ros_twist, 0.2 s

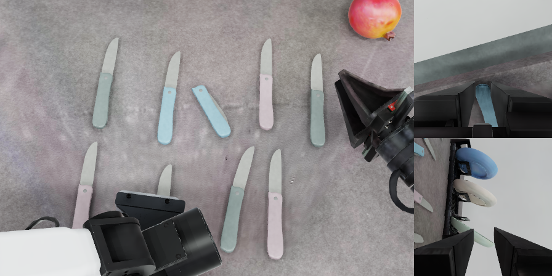R 336 -199 139, 83 56 -1, 1 1 100, 24. L 125 40 19, 14 -5 -99, 27 96 -1, 18. Camera 2 -15 723, 41 -2 -91, -1 -100 2

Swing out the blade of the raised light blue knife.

right_twist: {linear: {x: 0.000, y: 0.000, z: 0.000}, angular: {x: 0.00, y: 0.00, z: 0.00}}
right_gripper: {position: 0.026}
left_twist: {linear: {x: 0.001, y: 0.002, z: -0.010}, angular: {x: 0.00, y: 0.02, z: -0.02}}
left_gripper: {position: 0.000}
